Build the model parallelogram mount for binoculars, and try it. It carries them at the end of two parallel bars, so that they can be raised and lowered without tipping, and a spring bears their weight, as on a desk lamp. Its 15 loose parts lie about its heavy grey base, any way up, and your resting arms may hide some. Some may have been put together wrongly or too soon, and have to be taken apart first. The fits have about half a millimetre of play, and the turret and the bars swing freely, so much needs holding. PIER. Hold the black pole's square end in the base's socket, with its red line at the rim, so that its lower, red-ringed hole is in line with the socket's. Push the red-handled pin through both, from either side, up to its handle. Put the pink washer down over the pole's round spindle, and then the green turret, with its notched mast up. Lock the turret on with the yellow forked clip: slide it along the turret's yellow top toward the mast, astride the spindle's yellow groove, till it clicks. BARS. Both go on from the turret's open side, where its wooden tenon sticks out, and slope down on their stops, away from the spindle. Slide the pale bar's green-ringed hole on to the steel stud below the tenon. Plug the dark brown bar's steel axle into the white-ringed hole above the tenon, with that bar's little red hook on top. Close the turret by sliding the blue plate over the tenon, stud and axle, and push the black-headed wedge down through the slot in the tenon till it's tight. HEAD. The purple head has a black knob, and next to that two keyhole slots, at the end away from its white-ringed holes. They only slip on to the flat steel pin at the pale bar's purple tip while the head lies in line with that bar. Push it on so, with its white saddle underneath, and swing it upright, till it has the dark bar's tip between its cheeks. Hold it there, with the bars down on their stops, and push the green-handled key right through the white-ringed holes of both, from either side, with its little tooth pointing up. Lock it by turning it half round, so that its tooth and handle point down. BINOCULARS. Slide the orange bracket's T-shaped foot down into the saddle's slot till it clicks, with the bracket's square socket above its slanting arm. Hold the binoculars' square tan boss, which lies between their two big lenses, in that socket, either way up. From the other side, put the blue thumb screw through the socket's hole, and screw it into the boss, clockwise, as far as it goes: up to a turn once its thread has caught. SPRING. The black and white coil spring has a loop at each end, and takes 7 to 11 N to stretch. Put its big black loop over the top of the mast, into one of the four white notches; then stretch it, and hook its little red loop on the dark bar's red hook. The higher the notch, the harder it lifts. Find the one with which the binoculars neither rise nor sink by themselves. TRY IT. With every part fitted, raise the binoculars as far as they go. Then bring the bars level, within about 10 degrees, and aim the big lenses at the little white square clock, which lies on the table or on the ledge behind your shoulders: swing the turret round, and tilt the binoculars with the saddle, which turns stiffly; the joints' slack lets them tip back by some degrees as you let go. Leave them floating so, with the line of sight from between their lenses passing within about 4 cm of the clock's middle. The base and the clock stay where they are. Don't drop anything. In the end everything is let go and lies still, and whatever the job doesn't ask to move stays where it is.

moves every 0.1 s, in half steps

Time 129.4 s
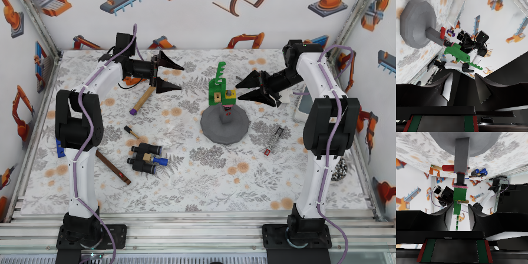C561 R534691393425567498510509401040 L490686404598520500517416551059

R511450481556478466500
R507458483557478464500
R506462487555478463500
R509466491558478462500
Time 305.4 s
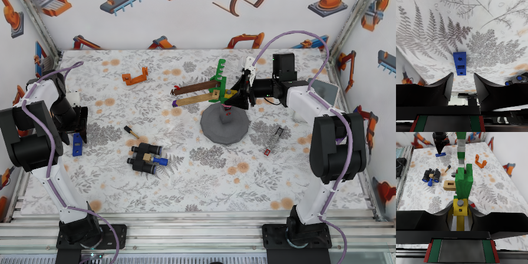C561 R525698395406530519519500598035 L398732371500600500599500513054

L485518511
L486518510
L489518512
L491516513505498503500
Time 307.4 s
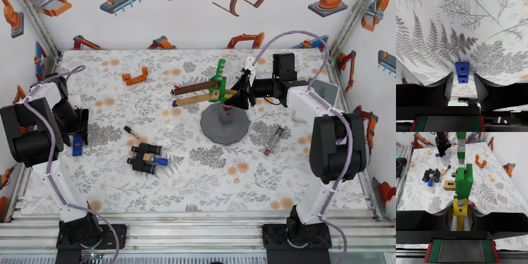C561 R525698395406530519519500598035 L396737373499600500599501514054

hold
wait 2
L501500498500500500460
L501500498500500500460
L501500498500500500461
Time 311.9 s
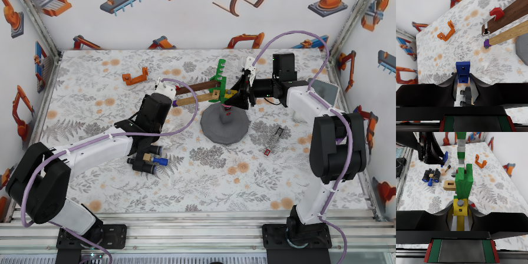C561 R525698395406530519519500598035 L464707385493552585591537484030

L587424512546502473490
L572434512539502476490
L571438513537500475490
L575442511536500474490
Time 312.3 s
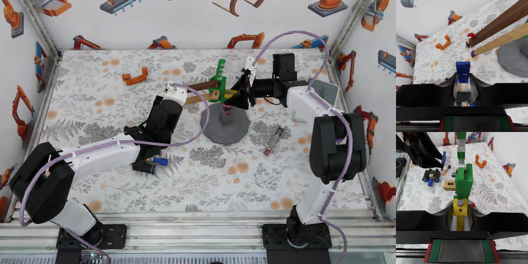C561 R525698395406530519519500598035 L475702384500541591593533485030

L589440506539502471490
L575442504533502474490
L571438506533502470490
L574434505535502468490
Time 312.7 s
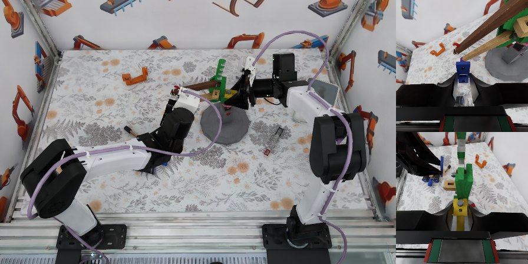C561 R525698395406530519519500598035 L486700383506531595595529485030

L591432503537504465490
L575438501531504470490
L574432503531502466490
L573420507532502461490
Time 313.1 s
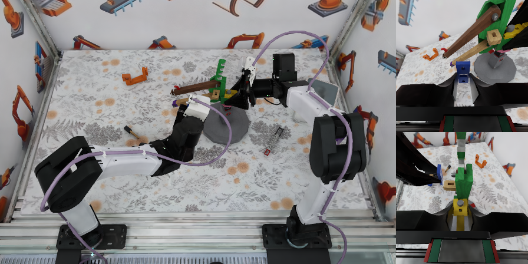C561 R525698395406530519519500598035 L496700382512523597596522483030

L578420508532502461490
L575418504531504463490
L566414507528504463490
L555414509527502465490
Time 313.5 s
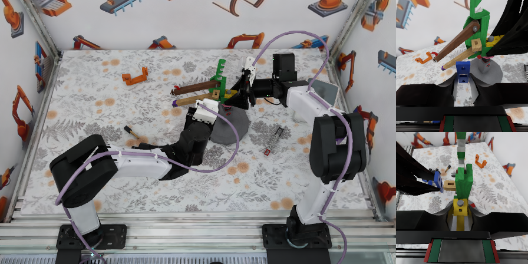C561 R525698395406530519519500598035 L505699381516514598597514482030

L549418510523502467490
L544424506521502470490
L541428504519502472490
L539430503518504474490
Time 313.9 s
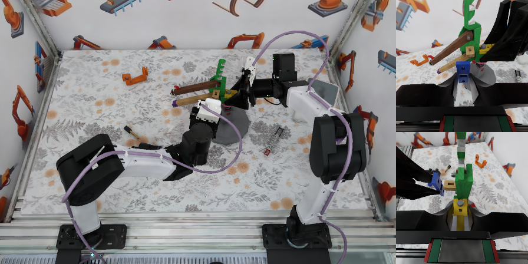C561 R525698395406530519519500598035 L509697382518509598598509482030

L539432503517504475490
L539432503517504475490
L537434504517504475490
L530438502515502479490
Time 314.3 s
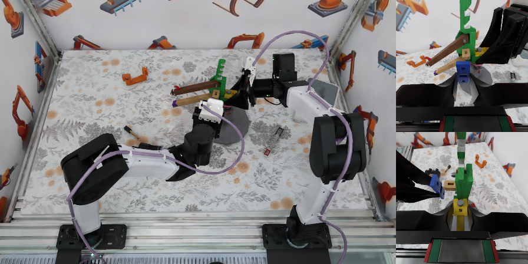C561 R525698395406530519519500598035 L512696382519507598598506481030

L525440503514502480490
L522438503514502480490
L522440503513502482490
L520440502514502483490
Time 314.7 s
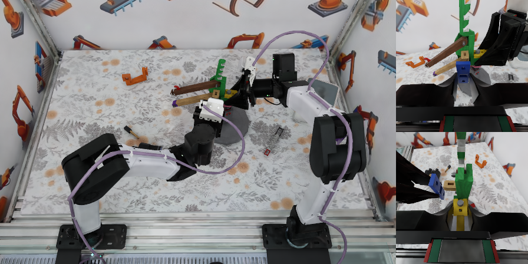C561 R525698395406530519519500598035 L513693382519505598598503481030

L518448503512502486490
L510466500509500491490
L503482502503500495490
L500494500
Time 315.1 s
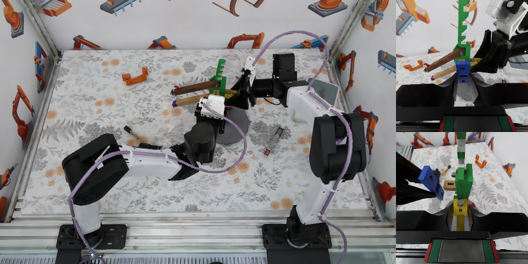C561 R525698395406530519519500598035 L515688382520499598598499480030

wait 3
L498498506
L498496510498498499490
L499496512
L499496516496498499490
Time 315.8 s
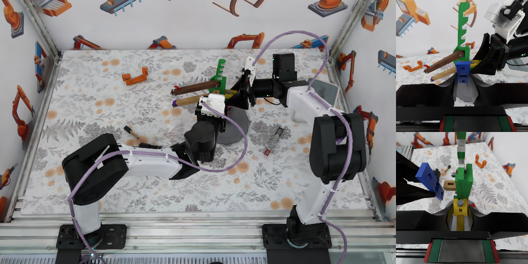C561 R525698395406530519519500598035 L516686383520498598598497480030

L496502517493498500490
L493508517492498501490
L492512514493498503490
L493514510493500503490
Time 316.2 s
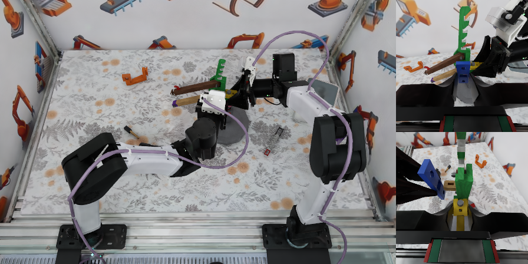C561 R525698395406530519519500598035 L516686384519499598598498481030

L495512507
L495512507
L495510507
L497506505
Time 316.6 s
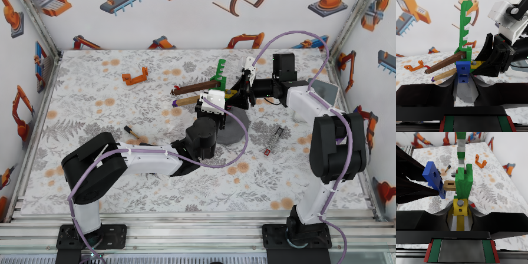C561 R525698395406530519519500598035 L515687385518501598598498482030

L500502503
hold
hold
hold
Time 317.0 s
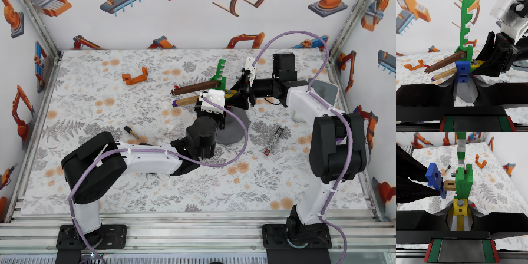C561 R525698395406530519519500598035 L515688385518502598598498482030

L501496498
L500496500
hold
hold
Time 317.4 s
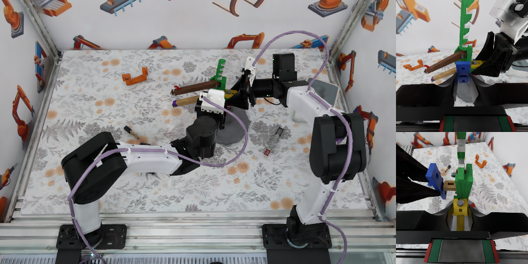C561 R525698395406530519519500598035 L515688385518502598598498482030

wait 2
L499496502
L497494505502500497490
L497494505
L498496503
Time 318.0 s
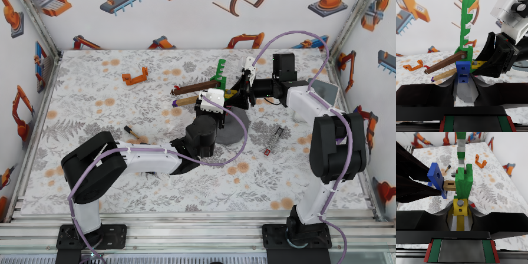C561 R525698395406530519519500598035 L515688386518502598598498482030

L500496500
L501494498
L501494498
L501494498
L501494498
hold
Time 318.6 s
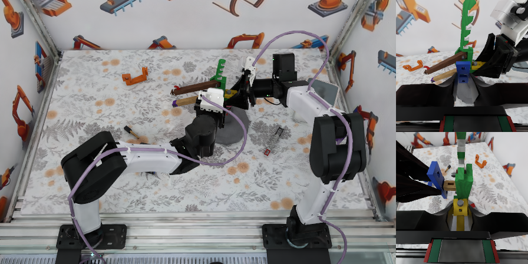C561 R525698395406530519519500598035 L515687386518501598598497482030

hold
hold
hold
hold
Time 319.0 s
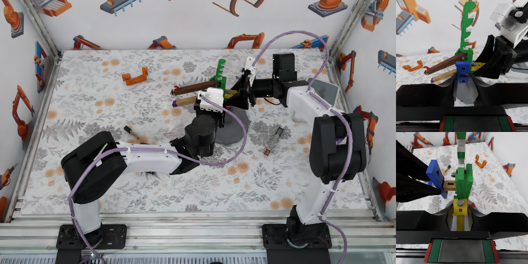C561 R525698395406530519519500598035 L515687386518501598598496482030

L498504499
L498504499
L500506497499498502490
L500506497
L498506499
L497506500
L497506500
L497506500
L497506500
L499506502
L499506502
L499506502
L499504502
L499504502
L499504502
L500504500
L500504500
L501506498
L504506498
L504506498
L504504498
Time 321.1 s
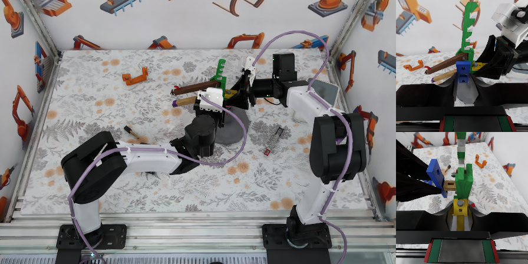C561 R525698395406530519519500598035 L514687386517501598598496483030

L504506498
L504504498
L504506498
L504504498
L504504498
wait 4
L501500506
L504502512
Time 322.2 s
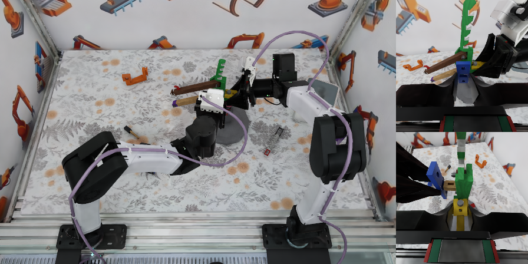C561 R525698395406530519519500598035 L515687386518501598598497482030

L502500514
L501496513
L501494508
L500494507
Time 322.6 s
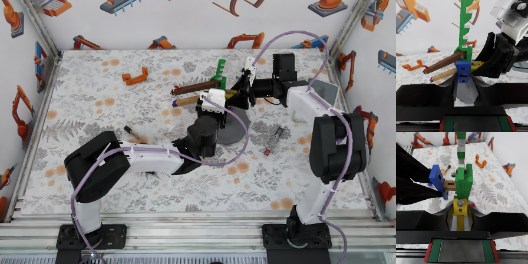C561 R525698395406530519519500598035 L515688386518501598598497482030

L500494507
L500496507
L498496506
L499498504
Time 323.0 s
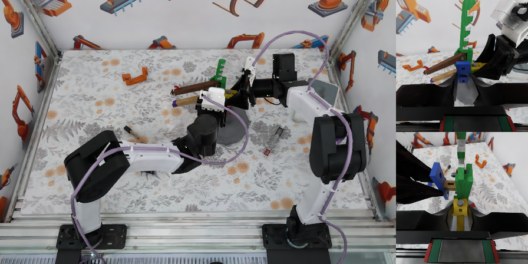C561 R525698395406530519519500598035 L515687387517501599598497483030

hold
hold
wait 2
L504500505
L502500511500504500490
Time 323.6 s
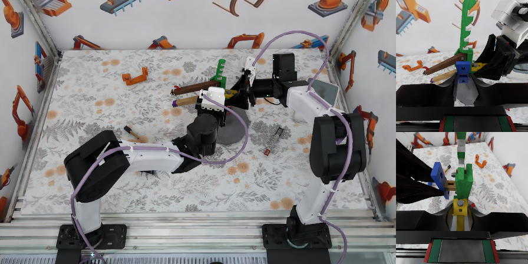C561 R525698395406530519519500598035 L515687387518501598598497483030

L502500511
L501500513
L501500516
L501500513
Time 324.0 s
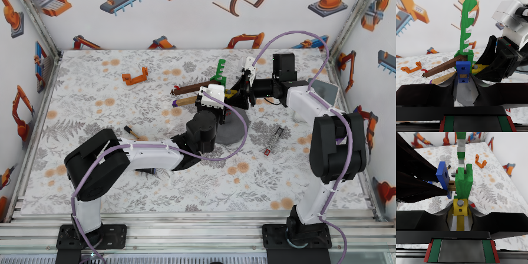C561 R525698395406530519519500598035 L515687389519501598598497481030

L500500507
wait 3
L500500507
L501500513
L500500517
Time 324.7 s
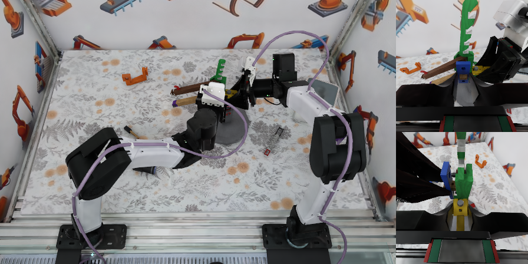C561 R525698395406530519519500598035 L516687391519501598598497481030

L502500518
L502500518
L502500518
L499500512
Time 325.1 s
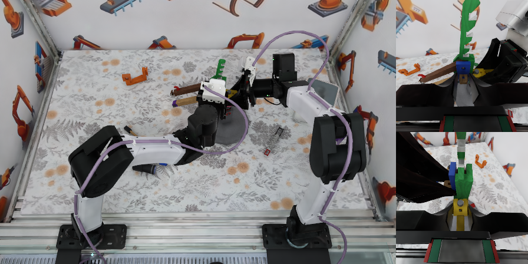C561 R525698395406530519519500598035 L516687394519501598598497481030

L498500506
hold
L499500504
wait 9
L498500503501500498514
L498500503501500498506
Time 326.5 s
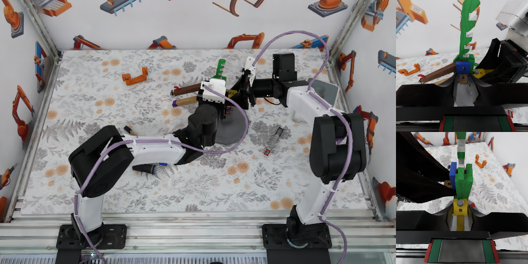C561 R525698395406530519519500598035 L516687394519501598598497481034

L498500503501500498505
hold
hold
hold
hold
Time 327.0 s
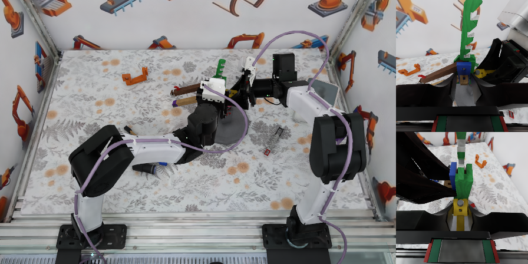C561 R525698395406530519519500598035 L516687394519501598598497481036

L501498498501500498511
L501498498501500498511
L498498499501498498508
L494500501
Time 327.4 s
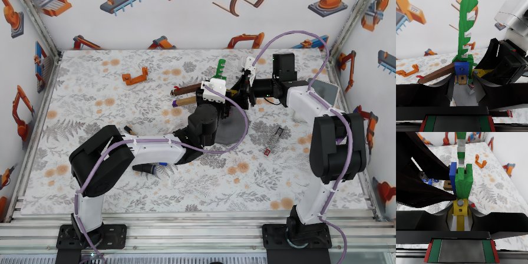C561 R525698395406530519519500598035 L517687394521501598598497479046

L494500501
L494500501
L493500493
L491500484
L488500475
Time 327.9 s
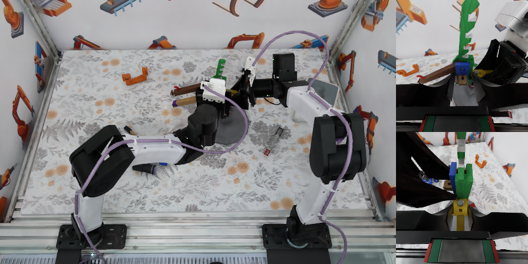C561 R525698395406530519519500598035 L517687394519500598598496481046

L490502466
L487502442
L486494419
L467500421485500504493
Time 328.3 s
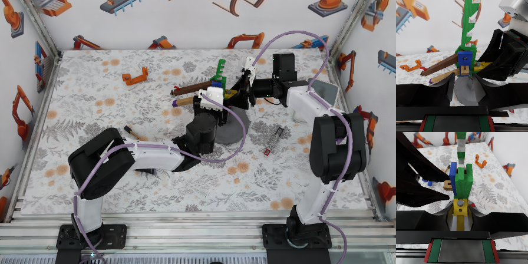C561 R525698395406530519519500598035 L515691388518502598598497482046

L449506437471496507493
L430512461459490506495
L420532468451486507500
L413556474444484510500
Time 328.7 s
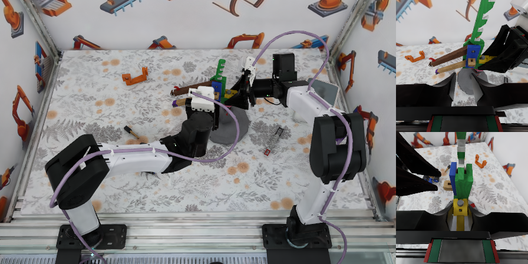C561 R525698395406530519519500598035 L507691383514517597599494486040

L416562473440484509500
L421548474442484503500
L426536470443484497500
L427530468444484493500
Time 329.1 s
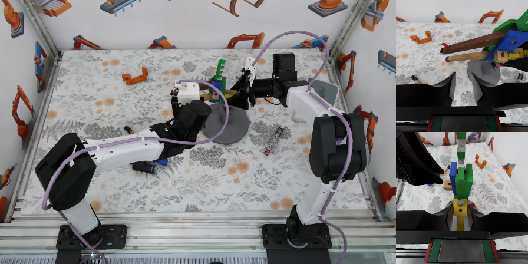C561 R525698395406530519519500598035 L495700384503541591600493500040

L428530467444482493500
L426528466445482491500
L428526464446480489500
L428528464446478489500
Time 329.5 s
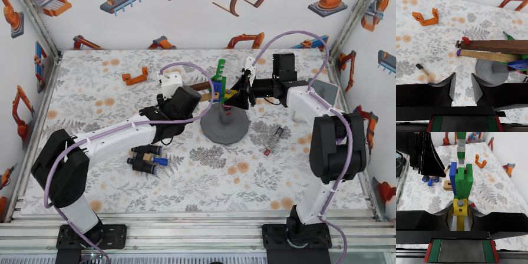C561 R525698395406530519519500598035 L484704385495561579598488515040

L429528462448478488500
L431530462448478488500
L431538459445476488500
L433540460445476488500
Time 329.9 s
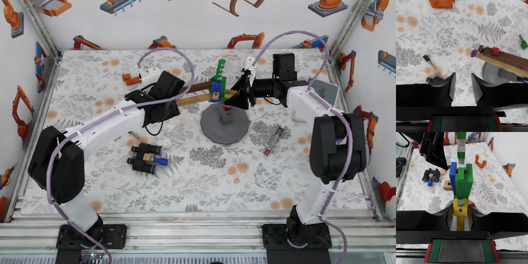C561 R525698395406530519519500598035 L473707387491575566593484532040

L434542459445476488500
L433542456445474488500
L437538454444474485500
L437534454444472485500
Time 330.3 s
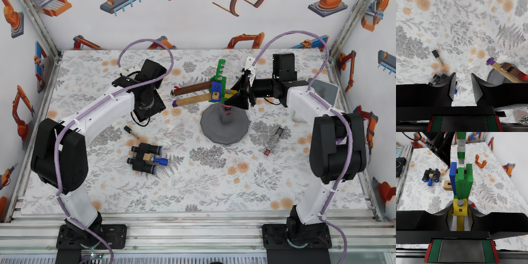C561 R525698395406530519519500598035 L462712388488587548585484550040

L438532452445472484500
L438528449447472485500
L440528446447472485500
L446524445450472484500
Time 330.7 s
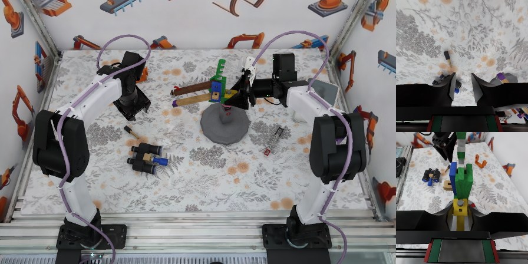C561 R525698395406530519519500598035 L450716390488595531573487567040

L454522444451476486500
L465518442456480486500
L486508444464488489500
L493506444469492493500
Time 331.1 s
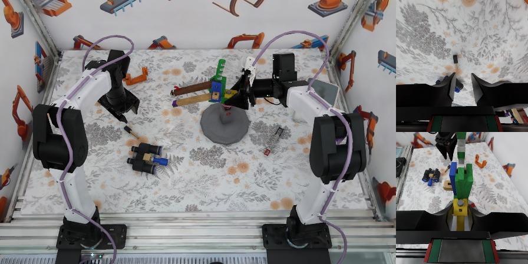C561 R525698395406530519519500598035 L443720389491598519565491576040

L493506447471494492500
L491508450473494493500
L488508450473494493500
L491508450472496495500
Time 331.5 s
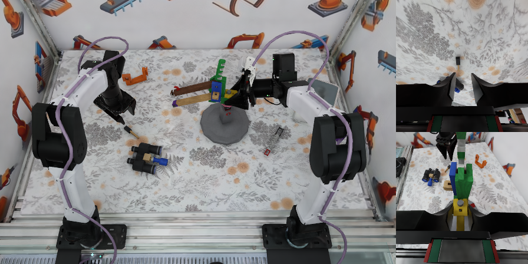C561 R525698395406530519519500598035 L440721389492599515561493579040

L494506449473496496500
L494506452475496494500
L497502452475498494500
L500500451476498496500
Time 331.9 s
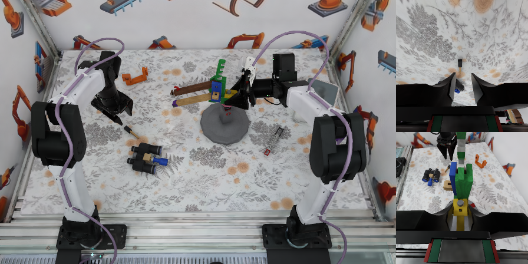C561 R525698395406530519519500598035 L437723389493599512559494581040

L506498450476500496500
L510496451478502497500
L510496451478502497500
L510496451478502497500
L510496451478502497500
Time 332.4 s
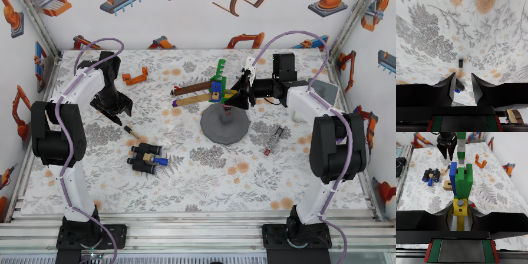C561 R525698395406530519519500598035 L437723388493599511559495581040

L509496452480502498500
L507496459482502497500
L504498466486500500500
L500498476490500500500
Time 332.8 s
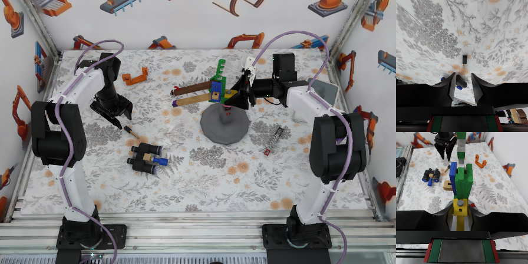C561 R525698395406530519519500598035 L438723384494600505558500581040

L500498486494500501500
L500498493
hold
hold
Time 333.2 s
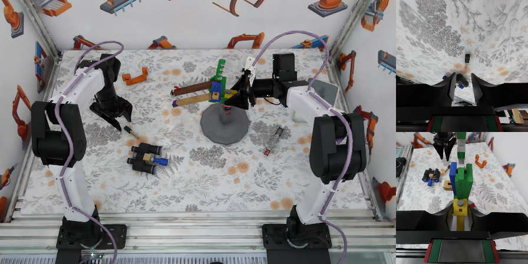C561 R525698395406530519519500598035 L438723383494600502558502581040

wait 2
L501518508503504500500
L504536512503508500500
L502538514503508500500
L504550515502510501500
L504552512502512501500
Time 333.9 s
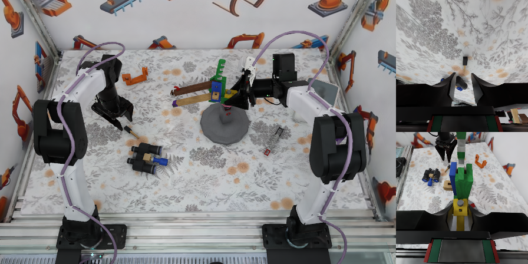C561 R525698395406530519519500598035 L438725385494600503559501581040

L502552511502512501500
L501546508503512500500
L500542507503510500500
L499540504502510501500
